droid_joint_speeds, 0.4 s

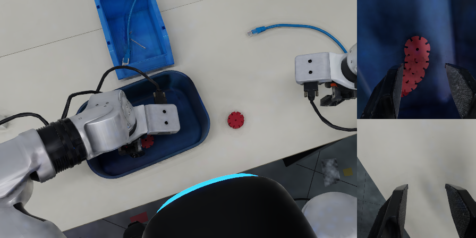R joints -76 -102 89 -6 31 24 59, 218 -315 69, 4 8 -100, 92 -39 0, 41. L joints -95 42 -91 -12 -45 57 -43, 250 48 41, -5 -12 -99, -99 16 3, 45. Camera 75 26 693, 28 -10 -96, -32 -95 0

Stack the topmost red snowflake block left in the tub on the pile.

[0.03, -0.02, 0.02, 0.19, 0.02, -0.13, 0.04, 0.52, 0.07, -0.16, -0.01, 0.12, 0.03, -0.01, 0.06, 0.46]
